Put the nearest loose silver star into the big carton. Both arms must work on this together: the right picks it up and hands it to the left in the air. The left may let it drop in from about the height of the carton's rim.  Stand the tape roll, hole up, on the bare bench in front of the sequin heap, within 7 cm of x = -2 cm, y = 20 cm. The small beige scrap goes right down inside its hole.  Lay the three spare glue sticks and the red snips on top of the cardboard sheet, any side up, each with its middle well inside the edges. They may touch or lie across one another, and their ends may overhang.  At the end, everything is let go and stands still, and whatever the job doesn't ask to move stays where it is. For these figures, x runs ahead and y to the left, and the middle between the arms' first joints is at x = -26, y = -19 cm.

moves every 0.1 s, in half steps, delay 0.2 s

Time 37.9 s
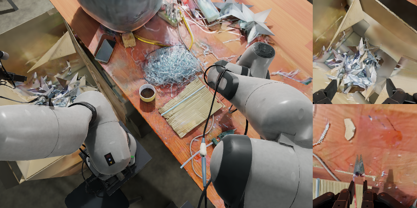C569 R579722343500600500569500428019e550585252 L345712362509593536597499477090e413582278

R446498463501506499490
R446500460501506499490
R444500465501504499490
R444500465501506499490
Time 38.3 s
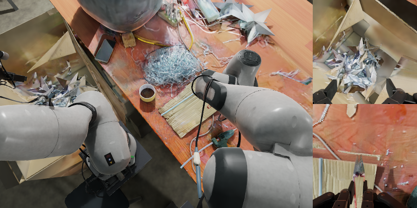C569 R567721336500600500566500425019e546581247 L345712362509593536597499477090e413582278

R446502463500506500490
R447508465500506500490
R450516465500508500490
R471512481
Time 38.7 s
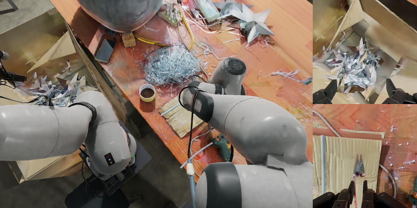C569 R555722329500600500563500423019e542578243 L345712362509593536597499477090e413582278

R483518488
R489526491501504499490
R483534488
R485524493
